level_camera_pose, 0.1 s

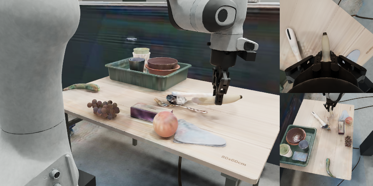R 250 292 753, -3 100 -1, -7 -1 -100, 28. Camera 363, 0 35 94, 100 0 0
R562573438497600499493499400028

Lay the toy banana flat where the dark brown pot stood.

R563575434492600501477499403000
